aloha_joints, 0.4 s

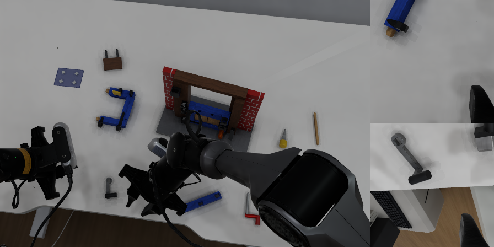R joints 54 128 -73 50 38 32, 163 99 65, -29 43 -85, -37 -87 -32, 29. L joints 14 103 -16 70 -26 12, 234 263 65, 35 -35 -87, -89 -40 -20, 19. Camera 5 -17 886, 39 5 -92, 13 -99 0
[0.245, 1.793, -0.286, 1.215, -0.458, 0.213, 0.19, 0.942, 2.229, -1.272, 0.881, 0.659, 0.555, 0.29]

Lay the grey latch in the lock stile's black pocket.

[0.245, 1.793, -0.286, 1.215, -0.458, 0.213, 0.19, 0.922, 2.246, -1.247, 1.187, 0.579, 0.866, 0.29]
